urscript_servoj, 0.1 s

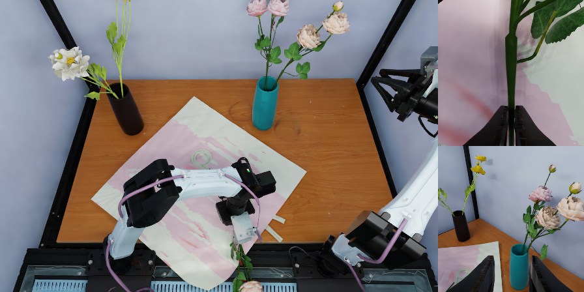R joints -42 79 105 -66 -82 -38, 291 -336 494, 73 68 -9, 68 -73 -1, 26. L joints -68 119 86 -65 5 91, 124 -27 43, -14 9 -99, -37 92 13, 5. Camera -173 -5 959, 53 2 -85, 2 -100 -2
servoj([-0.7285, 1.3736, 1.8387, -1.1443, -1.4343, -0.6710]) # right
rq_move(180) # right
servoj([-1.1799, 2.0726, 1.4961, -1.1266, 0.0909, 1.5862]) # left
rq_move(242) # left

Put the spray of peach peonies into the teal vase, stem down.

rq_move(181) # right
servoj([-1.1808, 2.0105, 1.5333, -1.1110, 0.0896, 1.5856]) # left
rq_move(255) # left
